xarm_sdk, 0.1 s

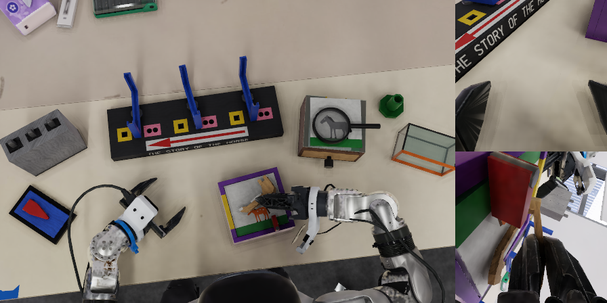R 216 -63 91, 22 91 -34, -22 39 90, 6. L 256 122 28, 61 -68 -40, -77 -63 -11, 81. Camera 70 17 958, 28 -3 -96, -11 -99 0
right.set_servo_cartesian([216.1, -63.4, 91.2, 110.7, 16.6, 172.7])
right.set_gripper_position(68)
left.set_servo_cartesian([255.5, 122.0, 27.7, -164.8, -65.2, -64.7])
left.set_gripper_position(850)

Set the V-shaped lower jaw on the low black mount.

right.set_servo_cartesian([216.1, -63.1, 102.7, 110.7, 16.6, 172.7])
right.set_gripper_position(0)
left.set_servo_cartesian([258.1, 118.2, 35.8, -172.0, -67.0, -58.9])
left.set_gripper_position(631)
